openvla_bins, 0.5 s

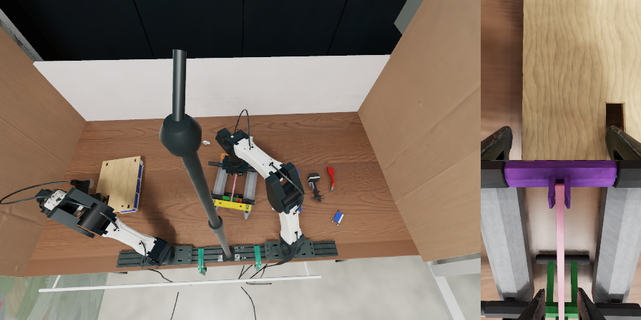R -21 60 986, -3 52 85, 99 15 -6, 23. L -638 180 1003, 3 2 100, 99 -12 -2, 66. Camera 1010, 0 -52 -86

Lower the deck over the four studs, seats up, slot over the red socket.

128 128 128 128 128 128 60 124 125 128 130 125 129 178
